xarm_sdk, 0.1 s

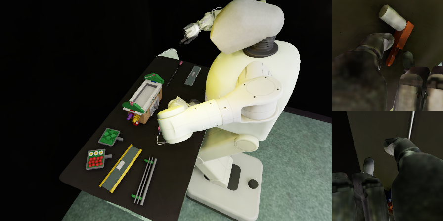R 447 -515 203, 52 -5 -85, -63 -70 -34, 27, tips -32 -79 199, -28 -110 198, -15 -76 100, 4 -80 92, 22 -87 79. L 224 -51 21, 20 -69 -69, -93 -37 10, 27, tips -34 86 194, -32 120 193, -12 79 98, 5 80 91, 24 86 80. Camera 148 690 863, 22 -61 -76, -94 -34 0
right.set_servo_cartesian([446.7, -515.5, 202.7, -158.3, -23.5, -50.8])
right.set_gripper_position(244)
right.move_thumb(-31.7, -78.5, 199.1)
right.move_index(-27.8, -110.1, 198.4)
right.move_middle(-15.5, -75.8, 99.6)
right.move_ring(3.7, -80.2, 92.2)
right.move_little(22.1, -87.1, 79.2)
left.set_servo_cartesian([224.1, -51.2, 20.5, 172.1, -45.8, -62.7])
left.set_gripper_position(242)
left.move_thumb(-33.6, 86.3, 194.3)
left.move_index(-31.9, 119.9, 193.3)
left.move_middle(-12.2, 79.2, 97.7)
left.move_ring(5.3, 80.2, 91.3)
left.move_little(24.5, 85.7, 80.5)

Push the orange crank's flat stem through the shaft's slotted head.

right.set_servo_cartesian([446.8, -515.3, 202.9, -158.3, -23.4, -50.9])
right.set_gripper_position(267)
right.move_little(22.0, -87.3, 79.1)
left.set_servo_cartesian([225.1, -54.1, 18.6, 172.0, -45.9, -62.6])
left.set_gripper_position(259)
left.move_thumb(-33.5, 86.5, 194.2)
left.move_index(-31.9, 119.7, 193.2)
left.move_middle(-12.3, 79.3, 97.6)
left.move_ring(5.3, 80.3, 91.1)
